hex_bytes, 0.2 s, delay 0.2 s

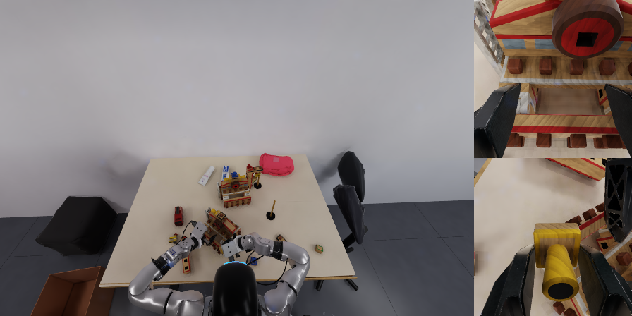R -49 890 293, -71 70 3, -36 -40 85, 31. L -127 894 374, 53 51 68, 79 0 -61, 67. Camera 1004, 0 72 70, 100 -1 0

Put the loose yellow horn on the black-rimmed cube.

7D98827916CD8CC92DFFF8008008008008008002DE
